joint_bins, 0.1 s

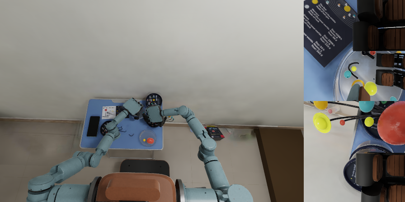R joints 158 -98 -1 15 -40 53 -131, 517 -95 79, 51 -51 -70, -40 -85 33, 137, tips -79 -45 123, -122 -198 97, -97 -212 92, -14 -81 61, 5 -92 53. L joints -117 -106 -90 33 -99 -22 -45, 555 70 20, -13 19 -97, 95 -26 -18, 26, tips -73 81 102, -72 114 108, -49 126 108, -12 83 62, 8 92 54. Camera 67 -44 1285, 42 0 -91, 3 -100 2

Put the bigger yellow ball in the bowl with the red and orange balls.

128 128 128 128 128 128 128 243 128 128 128 128 128 128 128 128 128 128 128 128 128 128 128 126 127 126 124 123 127 135 47 128 128 128 128 128 128 128 128 128 128 128 128 128 128 128
